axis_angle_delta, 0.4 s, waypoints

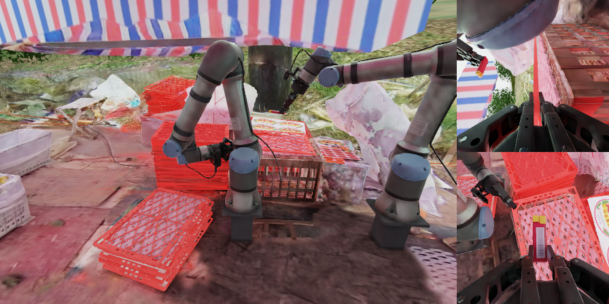R 338 133 516, 12 48 -87, 97 -24 0, 24. L 294 345 329, 47 -88 2, 7 2 -100, 9. Camera -866 293 791, 92 8 -39, 9 -100 0

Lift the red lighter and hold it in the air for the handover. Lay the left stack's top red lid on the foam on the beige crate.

right position: 0.0 0.0 0.0; rotation: 0.95 0.20 -0.23 0.1; gripper: 0.0
left position: 0.1 0.1 -1.3; gripper: 0.0
